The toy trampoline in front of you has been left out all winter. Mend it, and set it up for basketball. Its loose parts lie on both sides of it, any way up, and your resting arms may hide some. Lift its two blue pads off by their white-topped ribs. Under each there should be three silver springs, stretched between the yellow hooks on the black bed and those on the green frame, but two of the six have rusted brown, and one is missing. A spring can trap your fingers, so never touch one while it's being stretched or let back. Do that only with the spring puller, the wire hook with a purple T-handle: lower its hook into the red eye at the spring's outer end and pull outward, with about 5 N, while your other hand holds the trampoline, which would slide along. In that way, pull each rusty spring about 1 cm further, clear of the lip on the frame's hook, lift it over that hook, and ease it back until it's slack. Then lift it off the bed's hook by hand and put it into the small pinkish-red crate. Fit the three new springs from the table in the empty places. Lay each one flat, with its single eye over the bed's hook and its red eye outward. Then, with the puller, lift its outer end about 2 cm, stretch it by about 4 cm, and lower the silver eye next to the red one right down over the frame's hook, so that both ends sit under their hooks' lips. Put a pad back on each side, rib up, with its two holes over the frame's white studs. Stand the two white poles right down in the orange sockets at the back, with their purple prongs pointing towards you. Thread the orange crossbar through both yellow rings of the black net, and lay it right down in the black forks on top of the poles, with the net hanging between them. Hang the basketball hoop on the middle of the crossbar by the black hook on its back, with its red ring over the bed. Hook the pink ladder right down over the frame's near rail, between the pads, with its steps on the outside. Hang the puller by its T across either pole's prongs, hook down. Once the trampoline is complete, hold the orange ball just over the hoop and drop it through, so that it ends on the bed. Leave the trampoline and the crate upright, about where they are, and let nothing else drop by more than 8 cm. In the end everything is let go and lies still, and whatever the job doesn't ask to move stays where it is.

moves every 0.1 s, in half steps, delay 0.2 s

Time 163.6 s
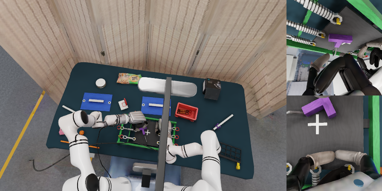C563 R529786337462592497517510598000e585704294 L504775334530570435591500542023e436677314

R502504497 L513502498502516501500
R502504497 L513504498502514501500
R502504497 L513508498500514500500
R502504497 L508506498501512498500
R502504497 L505504496
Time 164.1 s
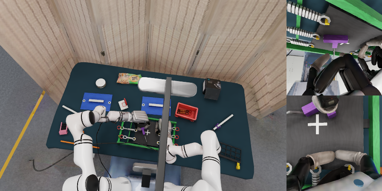C563 R529786337462592497517510598000e585704294 L507775335520571432596500529023e442679315

R502504497 L502500497
R502504497 L500500496
R502504497
R502504497
R502504497
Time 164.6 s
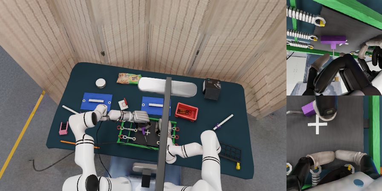C563 R529786337462592497517510598000e585704294 L508776334519571432596500527023e443682316

R502504497
R502504497
R502504497
R502504497 L501508498
R502504497 L502518497499498502500
R502504497 L503528495
R502504497 L503532495
R502504497 L501530494
R502504497 L502526492500498500500
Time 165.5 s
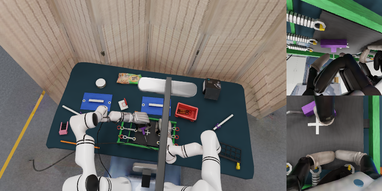C563 R529786337462592497517510598000e585704294 L508780333519571432596500527023e444684315

R502504497 L502518497
R502504497 L502512497
R502504497 L503508499500498500491
R502504497 L502506501500498500491
R502504497 L504504500500500500479
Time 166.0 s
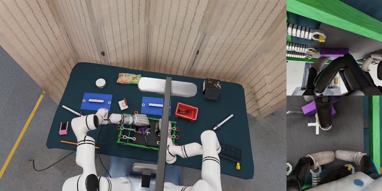C563 R529786337462592497517510598000e585704294 L508784332519571432596501528023e444688315

R502504497 L503502499500500500483
R502504497 L503502499500500500493
R502504497 L502502501500500500493
R502504497 L502502501500500500493
R502504497
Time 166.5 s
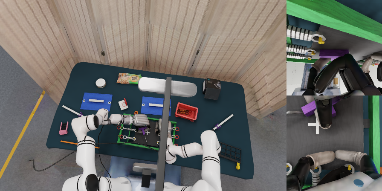C563 R529786337462592497517510598000e585704294 L508785332520571432596501528012e444688315

R502504497 L500484500
R502504497 L500466500
R502504497 L500452504
R502504497 L502452505
R502504497 L502470505
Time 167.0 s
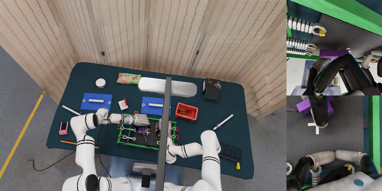C563 R529786337462592497517510598000e585704294 L508780332519571432596501528012e444685315

R502504497 L502488505
R502504497
R502504497
R502504497
R502504497
R502504497
R502504497
R502504497 L487496499499492497493
R502504497 L472494496498484496493
R502504497 L452494496497472498493
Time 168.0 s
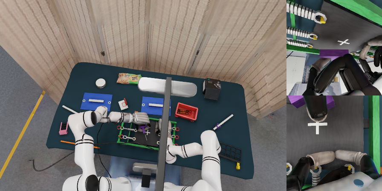C563 R529786337462592497517510598000e585704294 L507776332522571433595500531012e439679315

R502504497 L445490496497466498493
R502504497 L437488497495462497493
R502504497 L436490496496462495493
R502504497 L434494495494462494493
R502504497 L436496496493462496493
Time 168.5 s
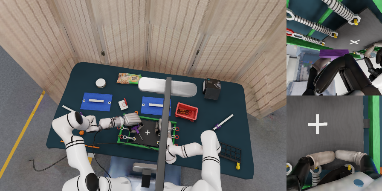C563 R529786337462592497517510598000e585704294 L494774331540569440584498554012e426676311

R502504497 L437498497496464495493
R502504497 L438500495496464495493
R502504497 L435506493496462495493
R502504497 L437508494496462495493
R502504497 L438514492496462495493
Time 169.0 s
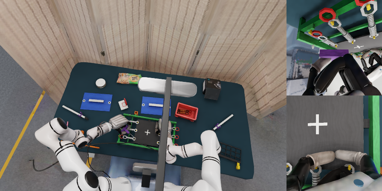C563 R529786337462592497517510598000e585704294 L478774330560566454562498578012e412677302

R502504497 L438516492496464495493
R502504497 L440520492496464495493
R502504497 L445520492497468498493
R502504497 L464514491497478498493
R502504497 L473514494498484496493
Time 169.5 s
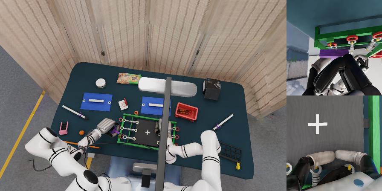C563 R529786337462592497517510598000e585704294 L462778329574563475533499594012e403682294

R502504497 L475516495498484496493
R502504497 L475516495498486499493
R502504497 L481512496498488499493
R502504497 L488508498498492499493
R502504497 L489508499500494500493
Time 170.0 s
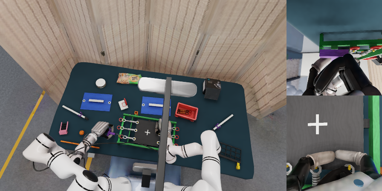C563 R529786337462592497517510598000e585704294 L456781328578561483522500598012e400686290

R502504497 L491510500
R502504497 L491512500500494500493
R502504497 L492512498
R502504497 L495510497499496497493
R502504497 L497506498
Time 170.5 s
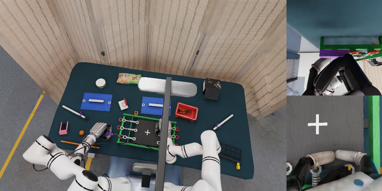C563 R529786337462592497517510598000e585704294 L454783328578561486518500598012e400688288

R502504497
R502504497
R502504497
R502504497
R502504497
R502504497
R502504497
R502504497 L500506500
R502504497 L502512501
R502504497 L500516500502500505493
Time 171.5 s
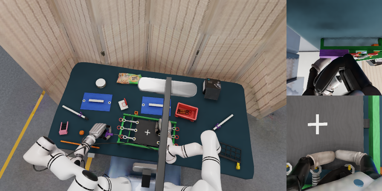C563 R529786337462592497517510598000e585704294 L454784328579560486517500599012e400690288

R502504497 L500518500501500510493
R502504497 L499516502500498509493
R502504497 L502512501501498507493
R502504497 L497504501502500508493
R502504497 L495494502502500508493
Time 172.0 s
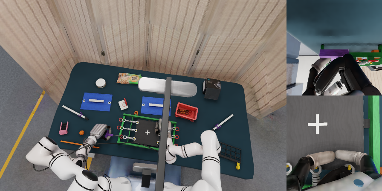C563 R529786337462592497517510598000e585704294 L453788328574566487517500599012e401691288

R502504497 L491486504501500510493
R502504497 L490484506502498513493
R502504497 L493478505503498515493
R502504497 L495472504503500515493
R502504497 L493468508504500514493
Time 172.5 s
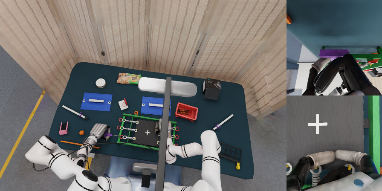C563 R529786337462592497517510598000e585704294 L451785327565575488517501598012e401688290

R502504497 L492470507504498514493
R502504497 L487474507502498513493
R502504497 L484476507501498510493
R502504497 L476488510
R502504497 L472498509501498498493
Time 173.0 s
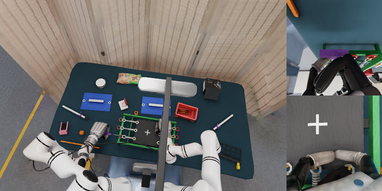C563 R529786337462592497517510598000e585704294 L450779328558581489517501598012e401684291

R502504497 L476502505
R502504497 L476502502
R502504497 L479502504
R502504497 L474504506500500500493
R502504497 L479502504
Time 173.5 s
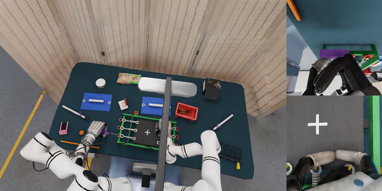C563 R529786337462592497517510598000e585704294 L446779329559580490517500599012e400681290

R502504497 L477502503
R502504497 L479502504
R502504497 L476502505500498500493
R502504497 L479502504
R502504497 L484502505
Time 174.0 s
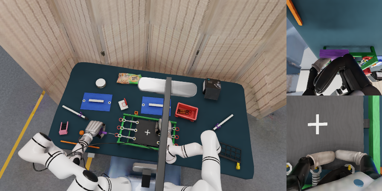C563 R529786337462592497517510598000e585704294 L443779329561578489517500598012e400680289

R502504497 L489500503
R502504497 L489500503
R502504497 L489500503
R502504497 L489500503
R502504497 L492500502
R502504497 L495500502
R502504497 L496500500
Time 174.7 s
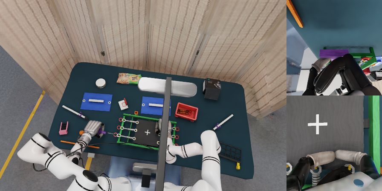C563 R529786337462592497517510598000e585704294 L442780330561579489517500599012e399680289

R502504497
R502504497
R502504497
R502504497
R502504497 L499506502499500497493
R502504497 L499512502499500493493
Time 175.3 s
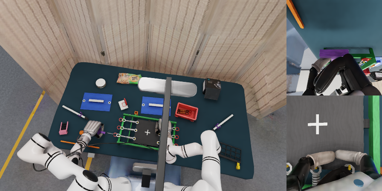C563 R529786337462592497517510598000e585704294 L441780330561579490517500599012e399680289

R502504497 L501520498498500492493
R502504497 L502520497498502492493
R502504497 L504514498
R502504497 L503512495498502496493
R502504497 L503514495498500495493
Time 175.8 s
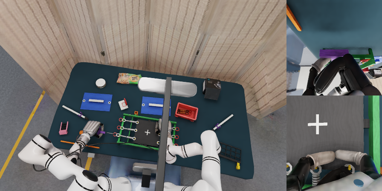C563 R529786337462592497517510598000e585704294 L441783330565575489517499599012e399683288

R502504497 L502514497498500495493
R502504497 L504514498498500495493
R502504497 L504516498498502495493
R502504497 L505512496
R502504497 L503508495
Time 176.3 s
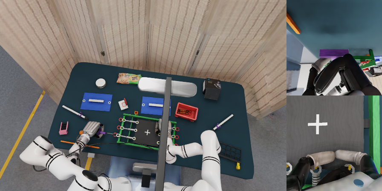C563 R529786337462592497517510598000e585704294 L441785331569572489517499599012e399685288

R502504497 L503504495
R502504497 L502504497
R502504497 L504502498
R502504497 L504502498
R502504497 L504502498
R502504497
R502504497
R502504497
R502504497
R502504497 L505502498499500497493
R502504497 L512504500498500495493
R502504497 L514508499498500492493
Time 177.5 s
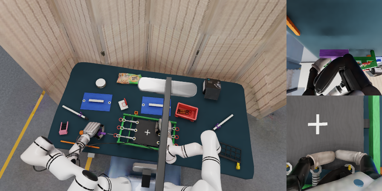C563 R529786337462592497517510598000e585704294 L441786330569571488517500599012e399687287

R502504497 L514508499500500488493
R502504497 L513516498498500478493
R502504497 L513522498494500469493
R502504497 L516526493494502469493
R502504497 L518526492495504472493
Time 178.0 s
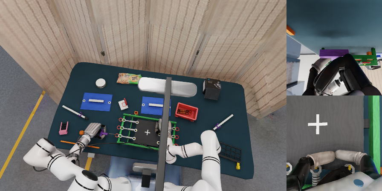C563 R529786337462592497517510598000e585704294 L444790330582555487515500599012e400693286

R502504497 L516508493499504486493
R502504497 L510490494
R502504497 L507470495
R502504497 L505462498
R502504497 L504454500
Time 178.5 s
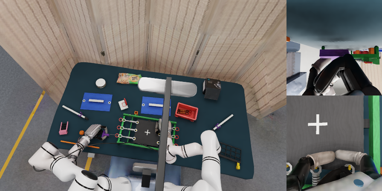C563 R529786337462592497517510598000e585704294 L446790329587548485517500599012e400697285

R502504497 L503450502
R502504497 L503468502
R502504497 L502488501
R502504497 L504498498
R502504497 L505498498
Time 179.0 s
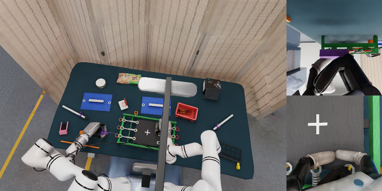C563 R529786337462592497517510598000e585704294 L446782329587548486516500599012e398689286

R502504497 L505498498
R502504497 L505498498
R502504497 L504498498
R502504497
R502504497
R502504497
R501500503 L483500513502504505493
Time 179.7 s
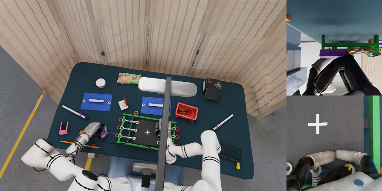C563 R529786337462592497517510598000e585704294 L447782329587548485517500599012e399689286

R499494506 L464502528505508512493
R500482509 L445510540507512520493
R499468511 L441516540508514523493
R498466512 L453514531507512520493
R499466511 L466528531505514519493
R501462507 L470544536503516523493
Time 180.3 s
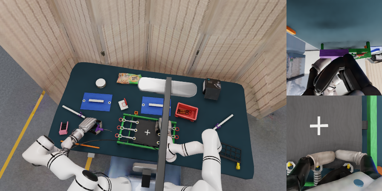C563 R529781337462592496517511598000e585701296 L434784338576562480527498596012e401689289

R500472509 L484532525503510515493
R497476530503502495534 L498536515501508510493
R492474551501502489534 L501550514501508510493
R488470569502502488522 L503544511499504506493
R488476574501500489506 L504530500
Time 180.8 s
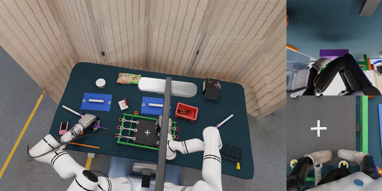C563 R529776344467594496518510598026e583696298 L431794344566571475535500594012e404694291

R488480569502500492500 L501522498
R493488569505500496500 L501516498
R496498571505498496500 L501512498
R496504569 L499508497
R497512567503496502500 L499506497500500500514
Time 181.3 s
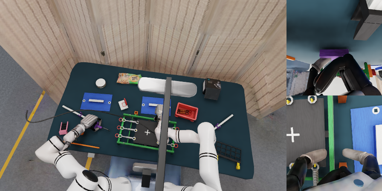C563 R528774362475597498519507598028e576693301 L431798345566571475535500594012e406699291

R501522567504494505500 L499502497500500500510
R508526564507494504500 L499500497500500500505
R510534559508494507500 L498498499500500500514
R511542554507492508500 L496494500500500500514
R513540546505494507500 L496494500500500500508
